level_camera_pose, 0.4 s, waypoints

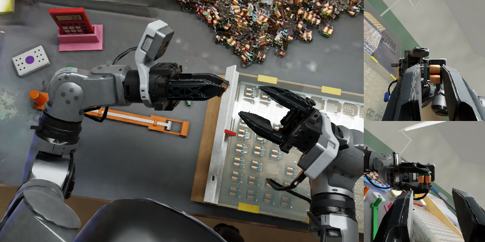R 100 500 142, -87 -35 34, 48 -63 61, 40. L 50 493 164, 95 -28 -10, -29 -77 -56, 21. Camera 724, 0 97 23, 100 0 0
R525625285413465534548437561040 L513623291595472490471423444021

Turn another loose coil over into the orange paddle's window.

R524625285412465531547438562040 L513621289594466491467422448014
